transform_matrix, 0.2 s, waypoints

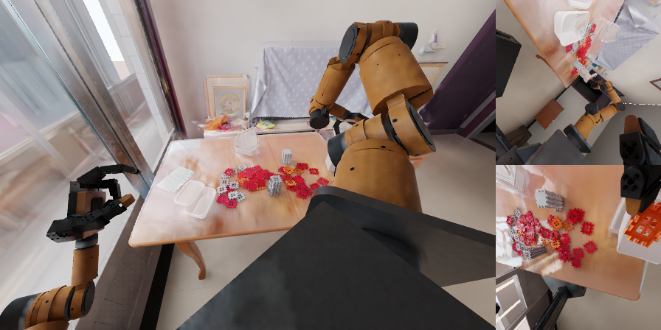R 333 -916 192, 5 29 -96, 95 28 14, 50, tips -94 -73 150, -109 -130 150, -80 -143 149, -38 -90 42, -19 -109 35. L 523 40 328, -39 -92 2, 92 -39 10, 69, tips -93 70 152, -117 143 154, -92 160 151, -37 91 42, -18 109 35. Base. Head -38 42. Camera 79 -39 686, 59 -46 -66, -61 -79 0
right matrix: -0.310 0.949 0.051 0.333 0.915 0.283 0.288 -0.916 0.259 0.136 -0.956 0.192; gripper: 0.050; thumb: -0.094 -0.073 0.150; index: -0.109 -0.130 0.150; middle: -0.080 -0.143 0.149; ring: -0.038 -0.090 0.042; little: -0.019 -0.109 0.035
left matrix: 0.080 0.918 -0.389 0.523 -0.057 -0.385 -0.921 0.040 -0.995 0.096 0.022 0.328; gripper: 0.069; thumb: -0.093 0.070 0.152; index: -0.117 0.143 0.154; middle: -0.092 0.160 0.151; ring: -0.037 0.091 0.042; little: -0.018 0.109 0.035
base: 0.000 0.000 0.000
head: -0.663 0.733

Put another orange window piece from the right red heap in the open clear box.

right matrix: -0.311 0.949 0.048 0.332 0.914 0.285 0.288 -0.915 0.260 0.134 -0.956 0.190; index: -0.109 -0.130 0.149; ring: -0.038 -0.091 0.042
left gripper: 0.068; index: -0.118 0.143 0.154
head: -0.661 0.733
